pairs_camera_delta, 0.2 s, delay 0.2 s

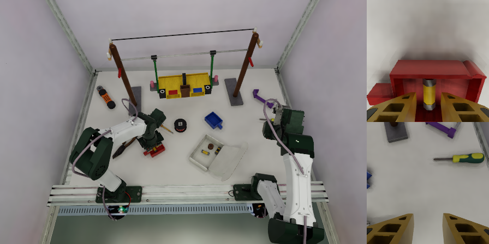R 360 24 828, 13 -16 98, 98 15 -10, 24. L -145 121 988, 2 50 87, 84 -47 25, 22. Camera 950, -1 -50 -87

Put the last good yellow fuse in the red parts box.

R: position x=+0 y=+0 z=+0 grip=-1 | L: position x=+34 y=-37 z=-54 rotation rx=+4.6 ry=+9.8 rz=+12.0 grip=+1
